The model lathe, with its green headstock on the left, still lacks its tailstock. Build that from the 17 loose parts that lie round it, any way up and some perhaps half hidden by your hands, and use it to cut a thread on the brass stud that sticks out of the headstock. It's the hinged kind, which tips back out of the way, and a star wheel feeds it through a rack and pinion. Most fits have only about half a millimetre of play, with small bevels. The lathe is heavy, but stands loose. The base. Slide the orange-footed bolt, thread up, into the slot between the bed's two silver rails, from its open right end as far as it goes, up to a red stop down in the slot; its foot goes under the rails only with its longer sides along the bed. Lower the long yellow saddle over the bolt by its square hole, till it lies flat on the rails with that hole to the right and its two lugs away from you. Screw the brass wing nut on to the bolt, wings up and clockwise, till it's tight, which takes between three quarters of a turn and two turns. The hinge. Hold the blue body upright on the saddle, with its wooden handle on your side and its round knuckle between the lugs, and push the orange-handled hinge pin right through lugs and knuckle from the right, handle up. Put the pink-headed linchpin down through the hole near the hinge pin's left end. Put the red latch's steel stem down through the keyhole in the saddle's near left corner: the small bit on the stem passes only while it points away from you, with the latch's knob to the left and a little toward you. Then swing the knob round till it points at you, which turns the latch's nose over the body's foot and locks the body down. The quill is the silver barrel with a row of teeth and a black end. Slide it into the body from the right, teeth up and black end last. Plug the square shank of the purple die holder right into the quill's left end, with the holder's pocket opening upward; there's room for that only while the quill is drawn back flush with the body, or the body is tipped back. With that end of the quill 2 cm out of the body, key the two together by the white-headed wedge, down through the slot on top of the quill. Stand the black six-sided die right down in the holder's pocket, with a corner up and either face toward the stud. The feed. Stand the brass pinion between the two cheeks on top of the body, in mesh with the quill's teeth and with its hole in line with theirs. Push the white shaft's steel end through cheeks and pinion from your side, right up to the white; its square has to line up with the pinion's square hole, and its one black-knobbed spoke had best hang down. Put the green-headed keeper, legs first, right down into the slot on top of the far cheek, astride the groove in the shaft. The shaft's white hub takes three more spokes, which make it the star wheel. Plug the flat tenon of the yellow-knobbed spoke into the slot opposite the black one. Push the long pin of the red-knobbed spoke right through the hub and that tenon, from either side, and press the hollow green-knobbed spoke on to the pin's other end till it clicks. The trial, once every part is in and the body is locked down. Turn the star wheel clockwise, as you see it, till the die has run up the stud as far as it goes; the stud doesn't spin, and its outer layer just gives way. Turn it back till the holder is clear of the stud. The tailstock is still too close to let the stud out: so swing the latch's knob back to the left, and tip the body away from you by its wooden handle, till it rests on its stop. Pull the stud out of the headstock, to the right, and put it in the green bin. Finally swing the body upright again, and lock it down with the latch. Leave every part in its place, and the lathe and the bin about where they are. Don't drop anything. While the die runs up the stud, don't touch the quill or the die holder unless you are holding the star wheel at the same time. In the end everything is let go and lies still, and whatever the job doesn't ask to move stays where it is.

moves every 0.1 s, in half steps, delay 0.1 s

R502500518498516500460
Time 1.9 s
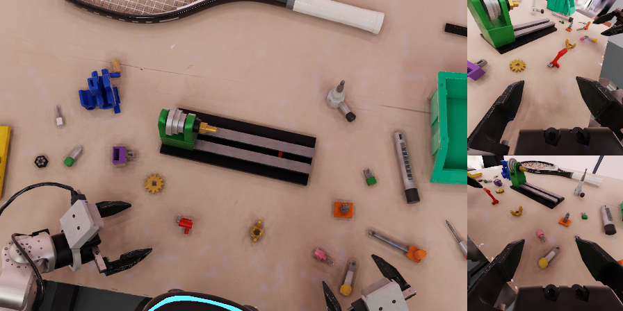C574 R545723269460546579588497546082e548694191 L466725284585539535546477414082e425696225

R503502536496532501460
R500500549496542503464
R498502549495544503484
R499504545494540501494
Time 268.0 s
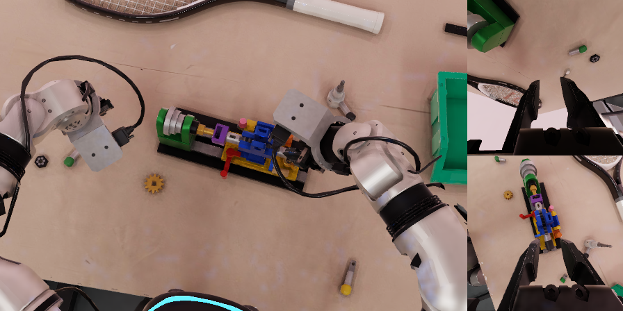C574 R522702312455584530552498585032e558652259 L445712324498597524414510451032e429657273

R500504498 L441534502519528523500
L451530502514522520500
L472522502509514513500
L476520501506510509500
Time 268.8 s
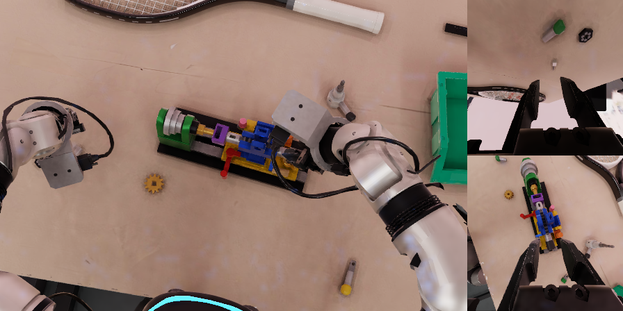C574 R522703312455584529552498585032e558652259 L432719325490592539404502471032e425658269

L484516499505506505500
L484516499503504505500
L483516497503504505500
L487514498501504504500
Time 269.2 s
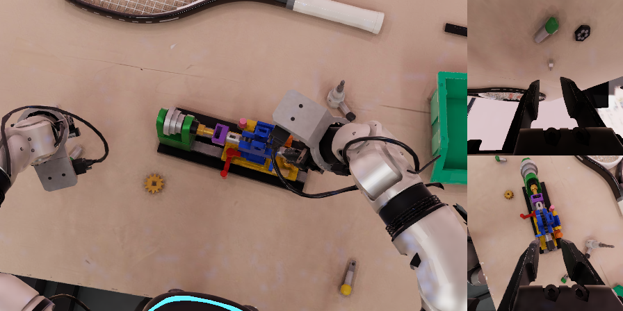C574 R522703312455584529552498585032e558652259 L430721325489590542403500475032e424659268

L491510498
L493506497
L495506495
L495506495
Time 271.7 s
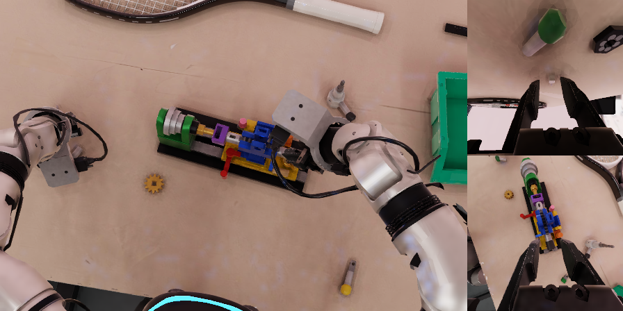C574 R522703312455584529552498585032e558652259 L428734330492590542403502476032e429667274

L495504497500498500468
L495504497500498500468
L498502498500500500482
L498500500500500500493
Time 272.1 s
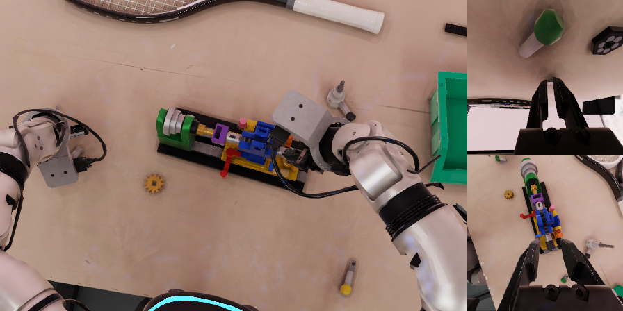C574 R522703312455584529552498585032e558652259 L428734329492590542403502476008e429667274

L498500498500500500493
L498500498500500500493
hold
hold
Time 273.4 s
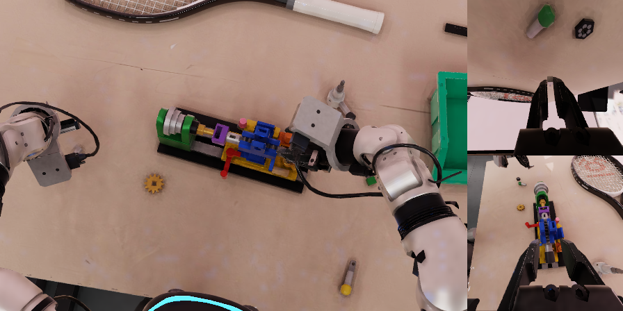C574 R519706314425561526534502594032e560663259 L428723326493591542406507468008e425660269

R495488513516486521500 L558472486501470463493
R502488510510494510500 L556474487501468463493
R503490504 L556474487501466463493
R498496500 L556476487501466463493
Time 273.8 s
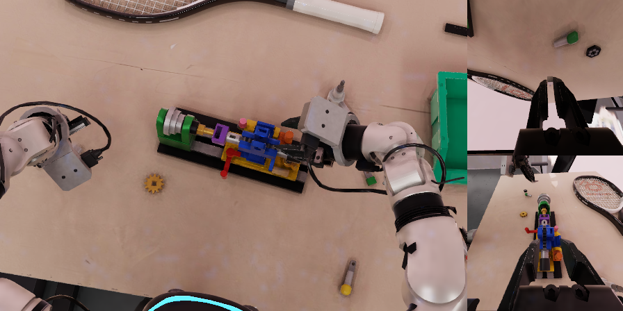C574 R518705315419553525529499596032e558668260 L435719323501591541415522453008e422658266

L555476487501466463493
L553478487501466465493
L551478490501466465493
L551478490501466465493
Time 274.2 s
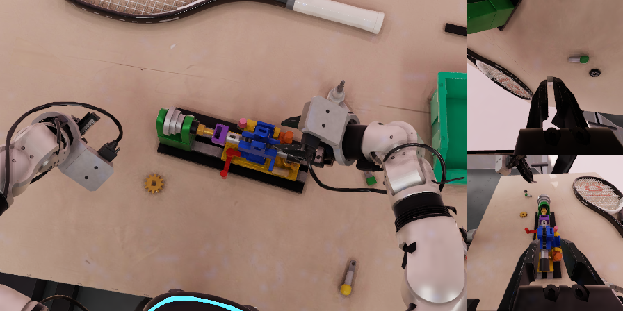C574 R518705315419553525528498596032e558668260 L443716320510590543432538437008e421657263

L551478490501468465493
L551478490501466465493
L551480492501466465493
L549480492501466465493
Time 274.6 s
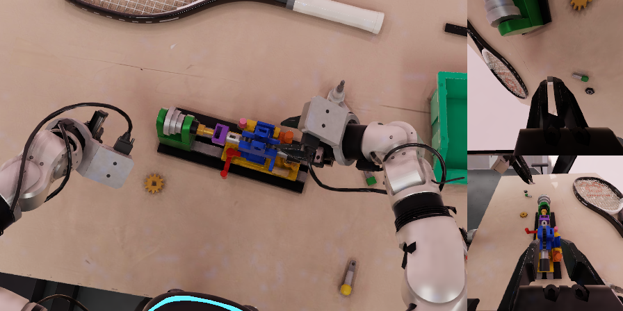C574 R518705315419552525528498596032e558668260 L452713318519587546458550424008e421656262

L548480494501468465493
L550480494501468465493
L550480494499468465493
L550480494500468467493
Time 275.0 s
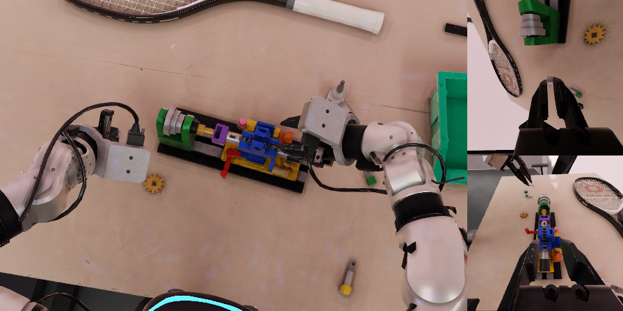C574 R518704315418552525528498596032e558668260 L459710317526582551485555418008e421657264

L550480496502468467493
L550482496502468467493
L548482494501468465493e510522518
L546484495499468465493e510526520
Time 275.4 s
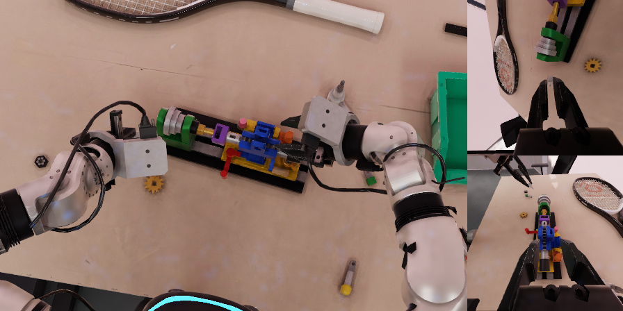C574 R518704315418552525528498596032e558668260 L466708316529577556508556418008e423658266

L549478498501468465493
L552470504503468467493
L547478499502468467493
L545482499499466465493
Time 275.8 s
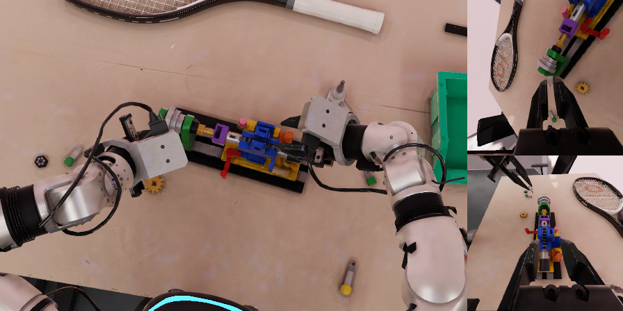C574 R518704315418552525528498596032e558668260 L474706316533572562534552422008e425662270

L541484500499466465493
L543484502499466465493
L546484503501466465493
L546484503499466465493
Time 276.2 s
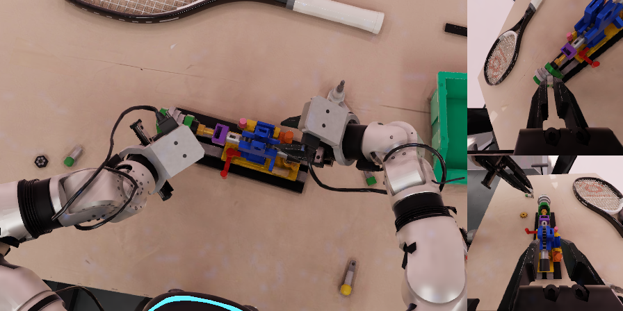C574 R518704315418552525528498596032e558668260 L483705315532565569560542432008e429668274

L546484503499466465493
L544484503501466463493
L544486505501466463493
L542484508501464463493
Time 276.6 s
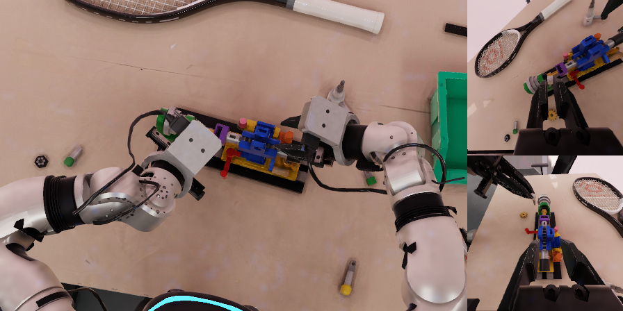C574 R518704315418552525528498596032e558668260 L489704316530560574577530444008e434673277

L545484509501464465493e547552513
L543488510501466465493e549554509
L527488511501476475493
L518482519506478478493
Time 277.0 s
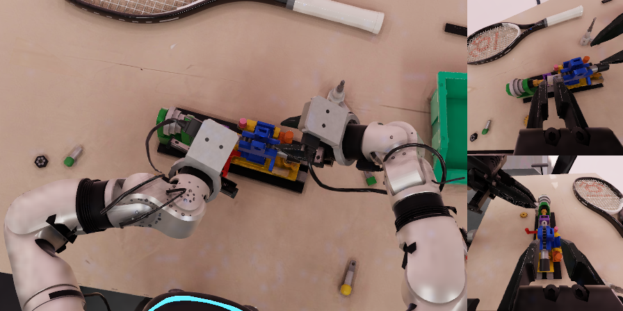C574 R518704315418552525528498596032e558668260 L497704316527557578590514459008e442681279

L520486516504480481493
L527490513504482479493
L519492513505484483493
L510492508504490489493
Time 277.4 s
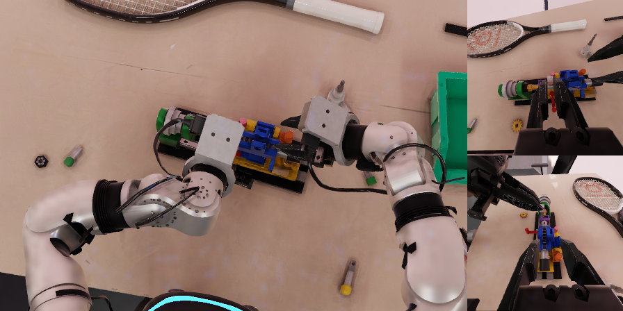C574 R518704315418552525528498596032e558668260 L501703318523554581596504471008e446684280

L505498505503496493493
L503504504
L504508501
L506506501
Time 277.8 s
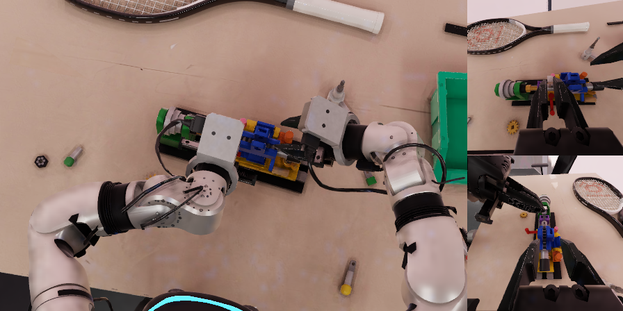C574 R518704315418552525528498596032e558668260 L501705319521553582596503473008e447686279

L506500501e507516493
L506496501e507514495
L506490501
L504488501
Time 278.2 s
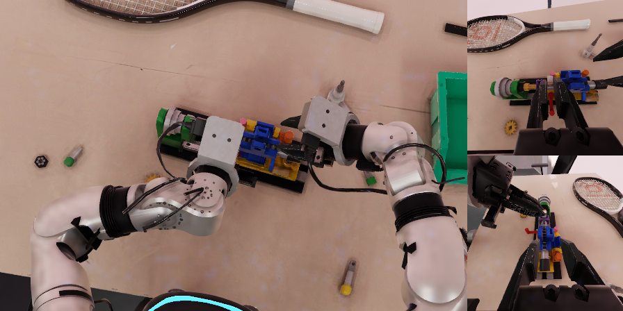C574 R518704315418552525528498596032e558668260 L501707319521554582596503473008e447688278

L504490501
L504488501
L504490499
L504494499
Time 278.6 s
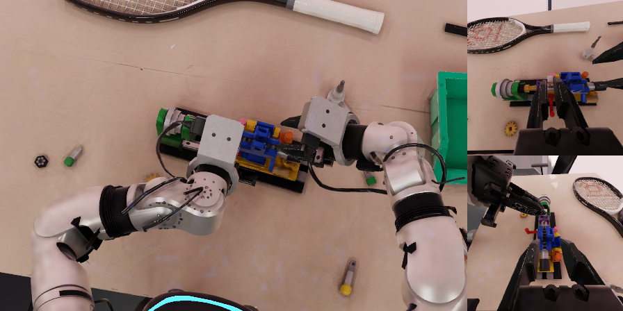C574 R518704315418552525528498596032e558668260 L501706319522553582596502473008e447688278

L504496499
hold
hold
hold
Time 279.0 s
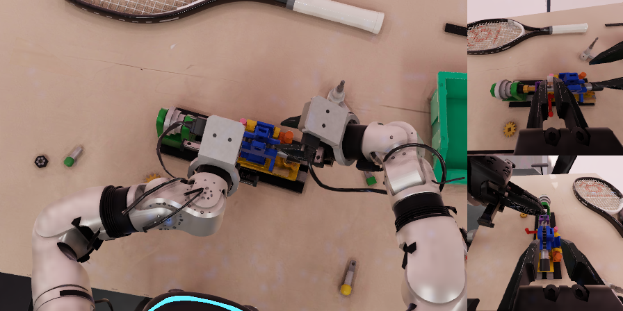C574 R518704315418552525528498596032e558668260 L502705319522552582596502473008e446687278

hold
L500498500500516500493
L500496500500532500493
L500496498500542502493
L507498493498546500493
L507498493498546500493
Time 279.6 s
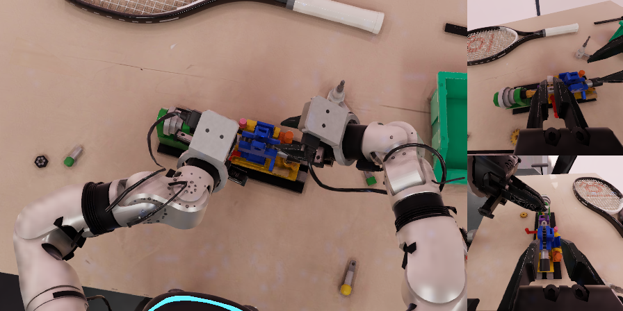C574 R518704315418552525528498596032e558668260 L501704320536551578590503457008e442684278

L505496495498546500493
L504494499500546502493
L500496502500544502493
L499498504500542502493e482484493
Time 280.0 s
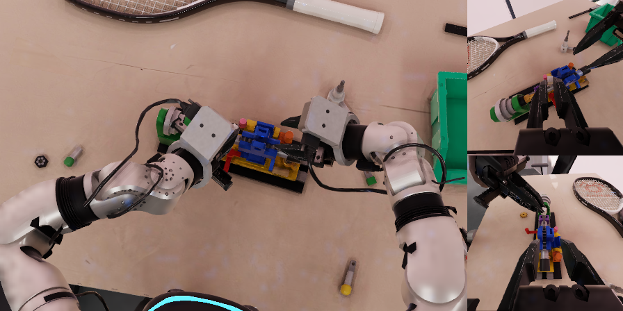C574 R518704315418552525528498596032e558668260 L502704318556552564574502433008e436680277

L497498505502542502493
L495498505502542502493
L491500506502542502493
L495500505500542502493
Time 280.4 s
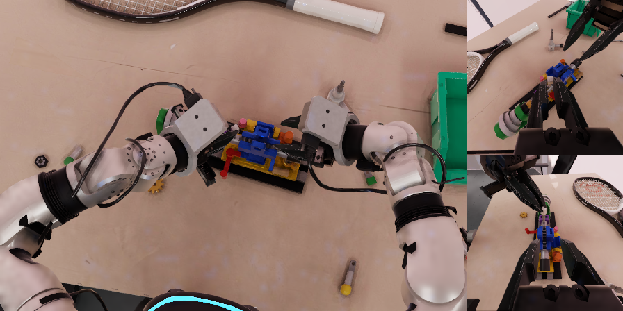C574 R518704315418552525528498596032e558668260 L502703318571552547553503415008e433677276

L493502507502542502493
L493504507502542502493
L491504506502542502493
L493504505500542502493
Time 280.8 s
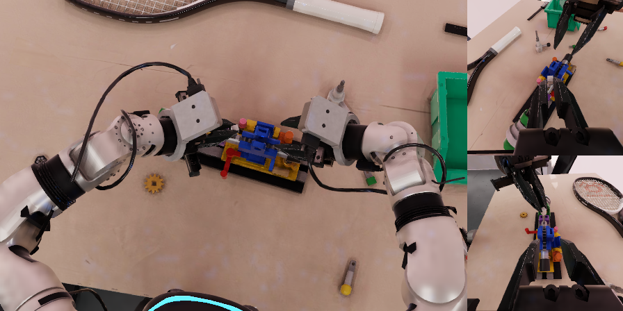C574 R518704315418552525528498596032e558668260 L502704318582552523525503403008e434675277

L493506505500544502493
L493506505500544502493
L489506508502542502493
L489506508502542502493
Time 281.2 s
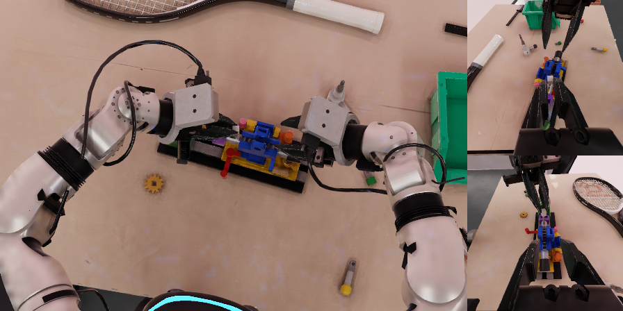C574 R518704315418552525528498596032e558668260 L503704317585553502501503400008e439674280

L489508508502542500493
L487506509502526500493
L485504509502508502493
L487500507
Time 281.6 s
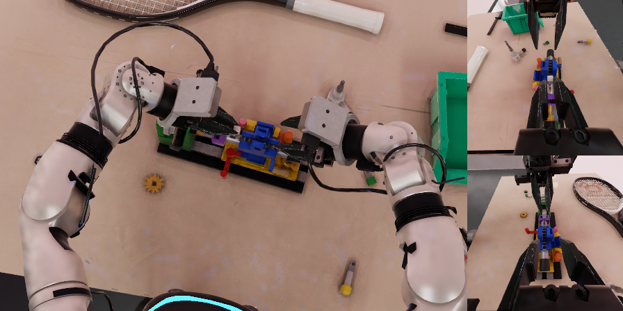C574 R518704315418552525528498596032e558668260 L502705318584552484479504402008e447675283

L495496503
L496496503
L496496503
hold
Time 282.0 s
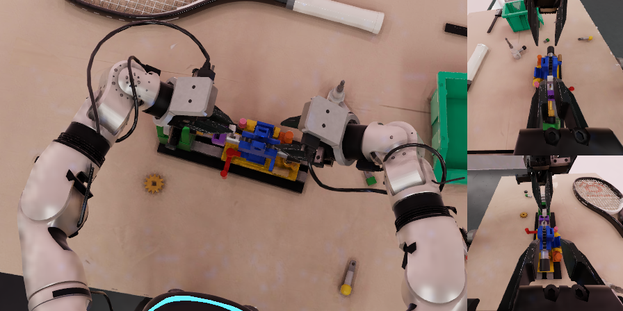C574 R518704315418552525528498596032e558668260 L501706318583553484479504402008e447675283

hold
hold
hold
hold
hold
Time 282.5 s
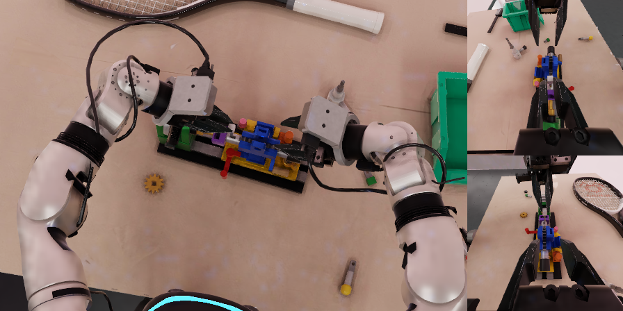C574 R518704315418552525528498596032e558668260 L501705318583553485479504402008e447675283

hold
hold
L502500498498502498493
L502502498495504497493
L502502498495504497493
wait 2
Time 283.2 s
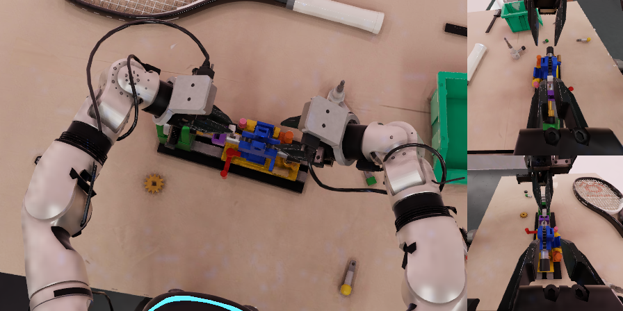C574 R518704315418552525528498596032e558668260 L501706318584552482478502402008e448675284

L504498499
L504498499
hold
hold
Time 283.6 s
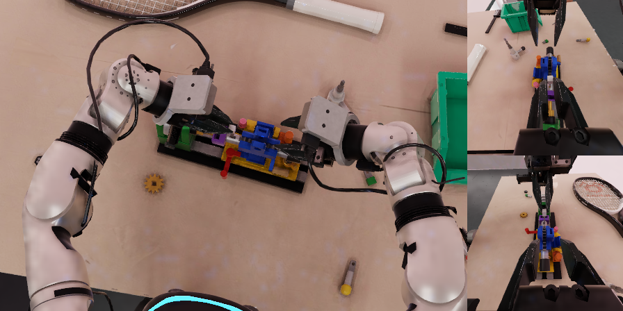C574 R518704315418552525528498596032e558668260 L501705318584552482478502403008e448675284

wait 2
L500502500
L500506500
L500508500
L500510498
L498512498
L498512498
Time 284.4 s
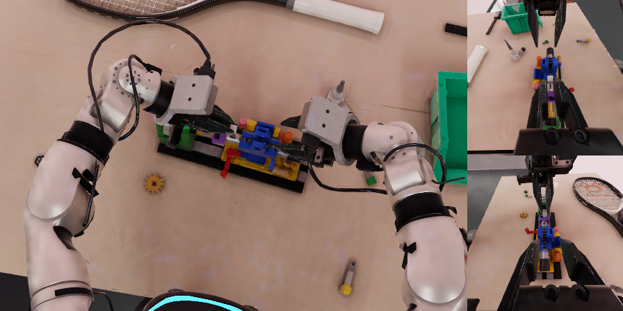C574 R518704315418552525528498596032e558668260 L502706318584551482478502403008e449676284

L498510498
L496508499
L496508499
L496508499
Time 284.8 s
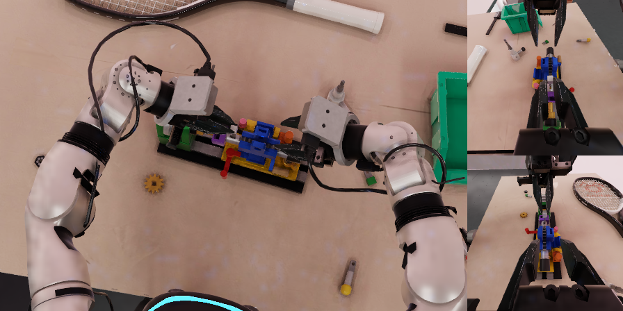C574 R518704315418552525528498596032e558668260 L502706318584551482478502403008e449676284

L496508499
L498506498
L498504498
L498504500
hold
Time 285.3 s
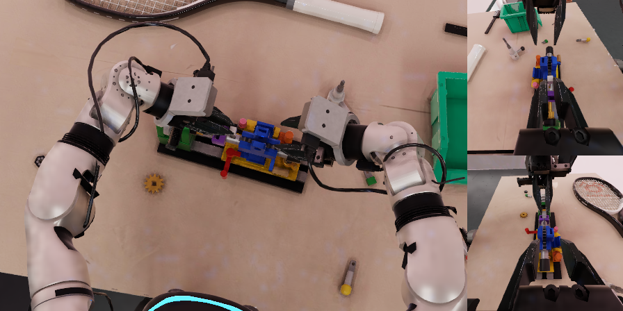C574 R518704315418552525528498596032e558668260 L501707318584551482477502403008e449676284

hold
L500506500
L500512500
L500516500
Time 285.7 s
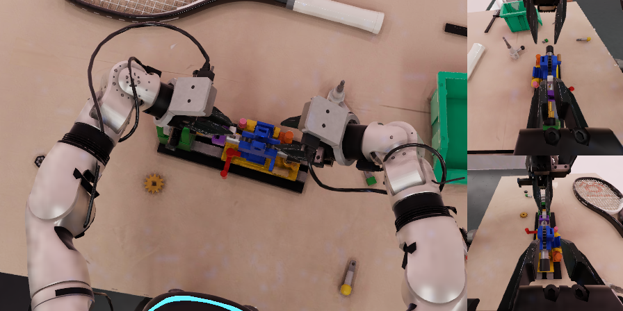C574 R518704315418552525528498596032e558668260 L501707318584551482478502403008e449676284

L500514500
L500514500
L500516500
L500516502
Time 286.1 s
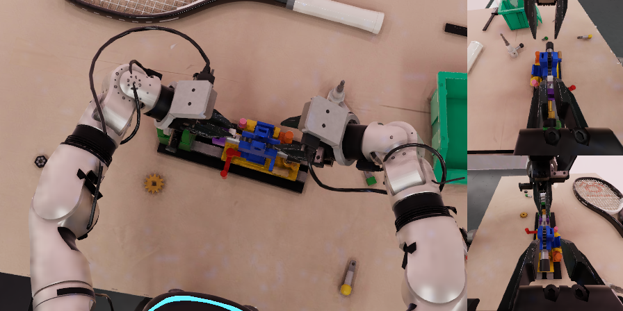C574 R518704315418552525528498596032e558668260 L501710318584551482478502403008e450678283

L500514502
L498514500
L498514500
L500516500
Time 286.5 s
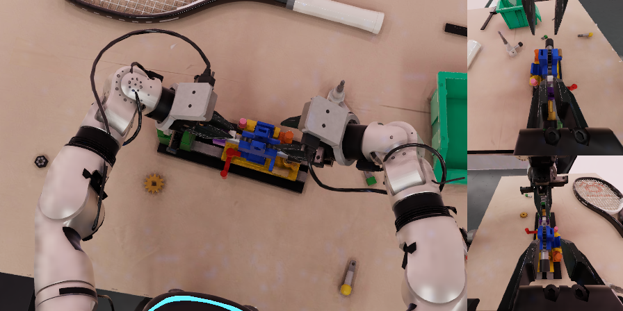C574 R518704315418552525528498596032e558668260 L501712318584551481476503403008e451679283

L500514500
L500500500500500500493
hold
hold
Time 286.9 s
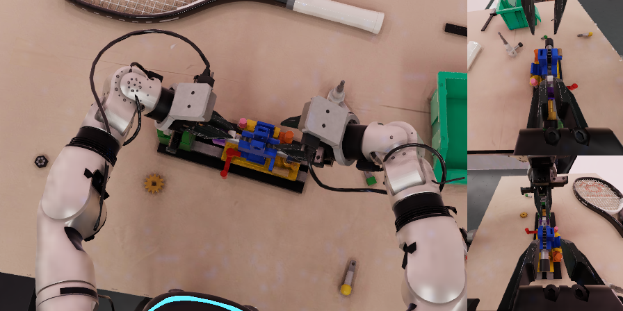C574 R518704315418552525528498596032e558668260 L501712318584550481476503403008e452679284

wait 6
L498504500
L498508498
L498510498498500502493
L497512496
L497514496496500503493
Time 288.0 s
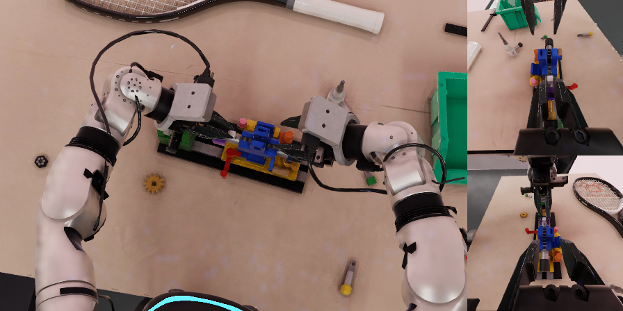C574 R518704315418552525528498596032e558668260 L501712318584551481476503403008e452679283

L497516495497500505493
L497516495495498505493
L497516496
L497516496
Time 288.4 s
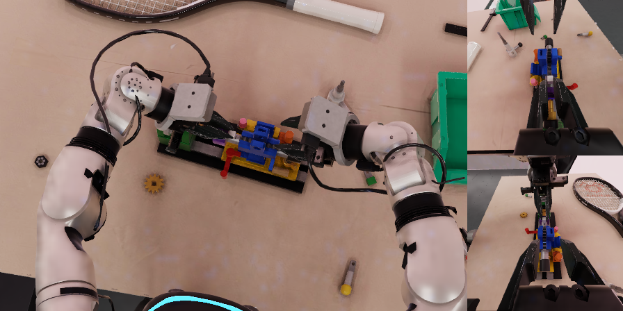C574 R518704315418552525528498596032e558668260 L501712318584551481476503403008e452679284

L497516496
L499516494
L497516495
L497514495
L497516496
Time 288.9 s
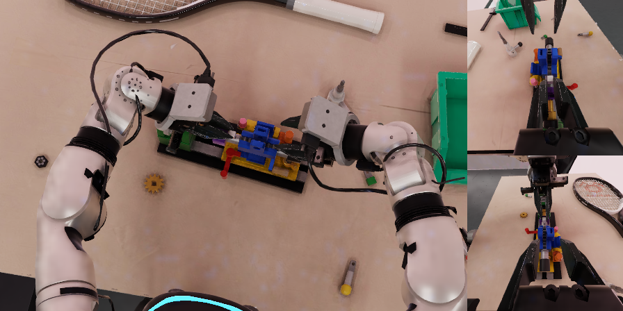C574 R518704315418552525528498596032e558668260 L501712318584551481476503403008e452679284

L497516496
L497516496
L500500500500500500493
hold
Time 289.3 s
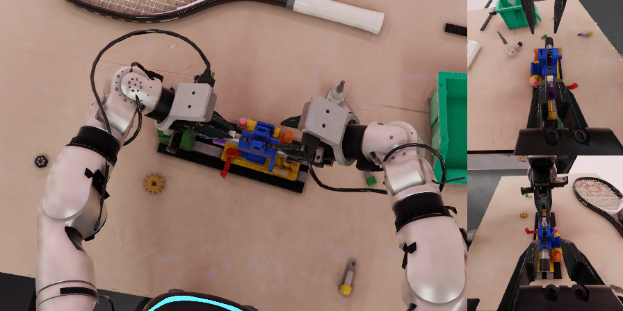C574 R518704315418552525528498596032e558668260 L501712318584551481476503403008e452679284

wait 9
L498502500500500500515
L498502500500500500515
L500502500500500500512
L504496497
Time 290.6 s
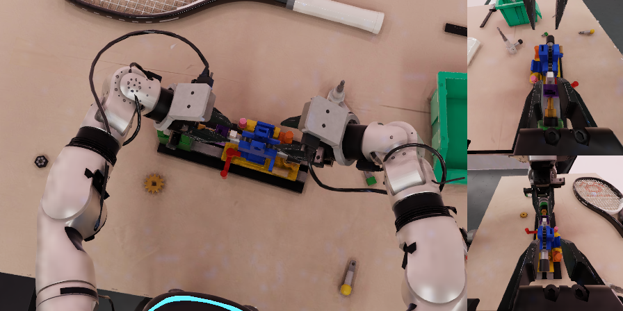C574 R518704315418552525528498596032e558668260 L500713318583552482477503403021e452679284

L504496497
L504496497
hold
L492492502
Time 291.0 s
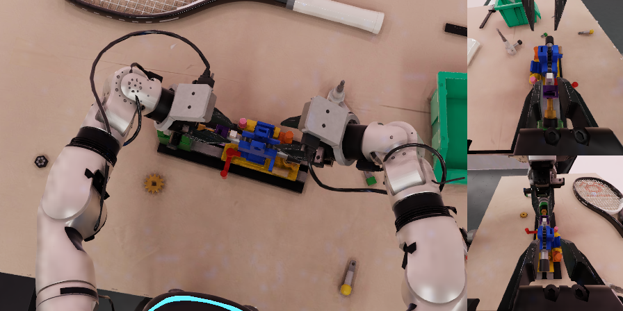C574 R518704315418552525528498596032e558668260 L501713318583552481476503403021e452679283

L482484504
L467472509
L460460512
L446464497502486498519
